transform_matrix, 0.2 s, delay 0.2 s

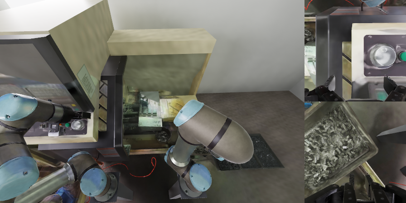R 308 -374 311, 7 4 -100, -79 61 -3, 23. L 258 340 762, 49 -2 -87, 2 100 -1, 87. Camera -108 -28 1266, 68 -2 -74, -4 -100 -1
right matrix: -0.606 -0.792 0.073 0.308 -0.792 0.610 0.039 -0.374 -0.075 -0.034 -0.997 0.311; gripper: 0.023
left matrix: -0.870 0.016 0.493 0.258 0.008 1.000 -0.019 0.340 -0.494 -0.012 -0.870 0.762; gripper: 0.087

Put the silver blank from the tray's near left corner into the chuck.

right matrix: -0.701 -0.711 0.057 0.309 -0.710 0.703 0.033 -0.390 -0.064 -0.017 -0.998 0.287; gripper: 0.022
left gripper: 0.088
